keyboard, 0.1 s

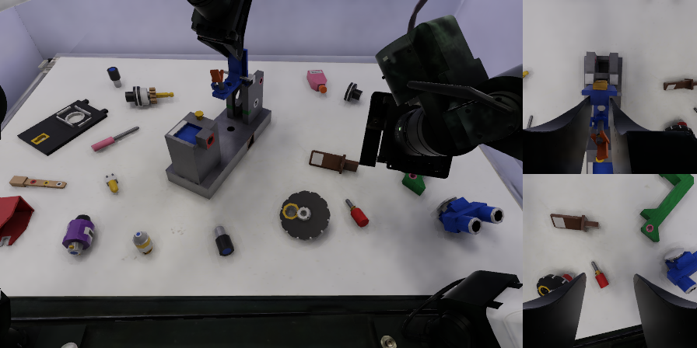R 214 345 327, 17 71 69, 98 -2 -21, 62. L -44 275 531, 33 71 63, 90 -3 -44, 22. Camera 483, 2 76 65, 100 -3 0

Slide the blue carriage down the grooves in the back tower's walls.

L> f1 x22
